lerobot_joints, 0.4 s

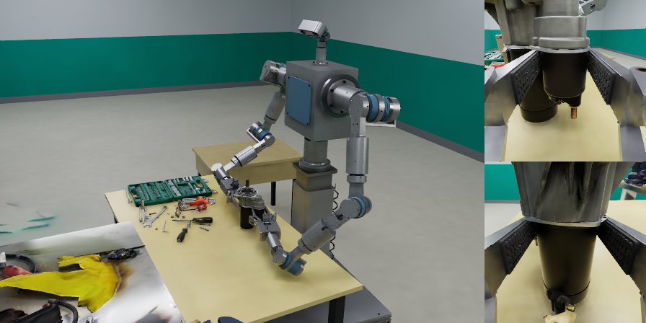R joints 110 -76 -111 -48 104 85 -114, 305 -19 101, -7 99 -15, 100 7 -1, 63. L joints -98 -73 144 -47 44 -76 -38, 272 35 104, -18 -98 3, -98 18 0, 50. Camera 951 1671 968, -33 -88 -34, -94 35 0
{"right_j1.pos": 109.9, "right_j2.pos": -76.3, "right_j3.pos": -110.6, "right_j4.pos": -48.3, "right_j5.pos": 104.4, "right_j6.pos": 84.6, "right_j7.pos": -114.5, "right_grip.pos": 67, "left_j1.pos": -97.7, "left_j2.pos": -73.0, "left_j3.pos": 144.4, "left_j4.pos": -47.2, "left_j5.pos": 44.3, "left_j6.pos": -75.7, "left_j7.pos": -37.5, "left_grip.pos": 53}

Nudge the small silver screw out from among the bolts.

{"right_j1.pos": 109.9, "right_j2.pos": -75.4, "right_j3.pos": -110.2, "right_j4.pos": -48.1, "right_j5.pos": 104.8, "right_j6.pos": 85.5, "right_j7.pos": -114.7, "right_grip.pos": 85, "left_j1.pos": -93.3, "left_j2.pos": -62.3, "left_j3.pos": 143.0, "left_j4.pos": -63.3, "left_j5.pos": 44.1, "left_j6.pos": -68.9, "left_j7.pos": -42.8, "left_grip.pos": 75}
